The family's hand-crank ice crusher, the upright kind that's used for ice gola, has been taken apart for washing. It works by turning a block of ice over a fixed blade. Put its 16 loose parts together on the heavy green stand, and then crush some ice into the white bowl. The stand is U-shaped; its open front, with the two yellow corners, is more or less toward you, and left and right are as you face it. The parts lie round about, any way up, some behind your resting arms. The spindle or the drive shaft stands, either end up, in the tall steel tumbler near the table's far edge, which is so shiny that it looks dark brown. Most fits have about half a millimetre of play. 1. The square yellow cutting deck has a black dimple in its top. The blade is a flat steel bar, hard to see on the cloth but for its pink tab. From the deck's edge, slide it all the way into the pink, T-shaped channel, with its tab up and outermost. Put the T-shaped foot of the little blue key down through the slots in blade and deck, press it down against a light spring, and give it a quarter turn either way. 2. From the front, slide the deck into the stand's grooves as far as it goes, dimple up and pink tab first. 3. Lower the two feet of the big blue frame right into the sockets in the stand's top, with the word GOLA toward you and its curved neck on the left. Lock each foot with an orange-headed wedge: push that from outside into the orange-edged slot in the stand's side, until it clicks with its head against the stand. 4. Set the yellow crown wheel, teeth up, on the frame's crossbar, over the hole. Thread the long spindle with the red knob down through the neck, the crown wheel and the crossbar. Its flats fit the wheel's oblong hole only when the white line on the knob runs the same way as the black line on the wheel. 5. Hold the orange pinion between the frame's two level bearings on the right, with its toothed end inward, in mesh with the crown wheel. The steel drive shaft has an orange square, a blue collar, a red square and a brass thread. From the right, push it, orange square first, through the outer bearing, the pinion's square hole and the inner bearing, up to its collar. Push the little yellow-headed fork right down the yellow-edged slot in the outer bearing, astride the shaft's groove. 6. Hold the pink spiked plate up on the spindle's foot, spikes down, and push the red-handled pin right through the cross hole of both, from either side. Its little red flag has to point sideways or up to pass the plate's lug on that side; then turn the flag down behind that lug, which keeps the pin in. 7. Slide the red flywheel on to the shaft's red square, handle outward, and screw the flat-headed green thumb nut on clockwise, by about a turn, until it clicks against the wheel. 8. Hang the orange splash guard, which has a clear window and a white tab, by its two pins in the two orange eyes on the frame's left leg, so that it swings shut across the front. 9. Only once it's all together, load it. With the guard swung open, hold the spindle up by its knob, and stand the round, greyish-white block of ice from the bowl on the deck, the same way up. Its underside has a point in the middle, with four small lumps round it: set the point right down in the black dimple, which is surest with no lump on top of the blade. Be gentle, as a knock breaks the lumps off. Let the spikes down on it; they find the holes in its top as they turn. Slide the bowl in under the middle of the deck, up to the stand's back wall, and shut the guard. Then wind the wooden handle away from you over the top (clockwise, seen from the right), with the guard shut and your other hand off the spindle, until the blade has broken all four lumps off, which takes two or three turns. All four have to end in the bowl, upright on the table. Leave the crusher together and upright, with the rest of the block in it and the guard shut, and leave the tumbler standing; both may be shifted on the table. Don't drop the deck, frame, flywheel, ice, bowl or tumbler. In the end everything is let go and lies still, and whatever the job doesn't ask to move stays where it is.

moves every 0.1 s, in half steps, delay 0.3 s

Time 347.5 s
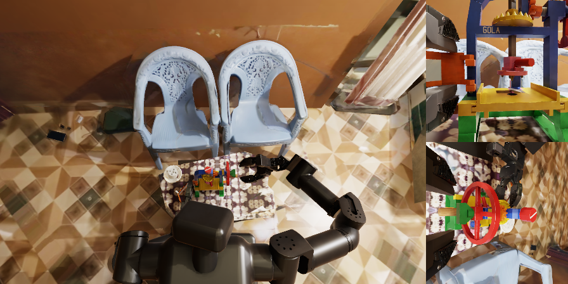C565 R530790343423564502498494600056e614715270 L465822340517502599498600499052e407761243

L500500500500500500507
hold
hold
hold
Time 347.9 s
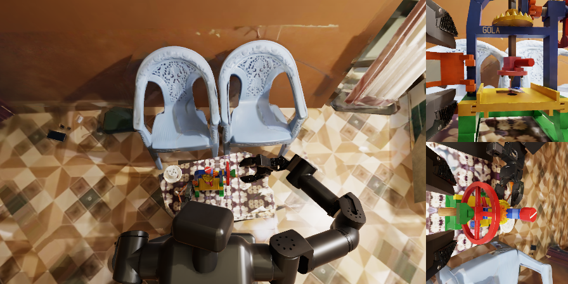C565 R530790343423564502498494600056e614715270 L465822340517502599498600499065e407761243

hold
L496500479
L492500458
L488498450496498498500
L486494455495496496500
L491478470495492491500
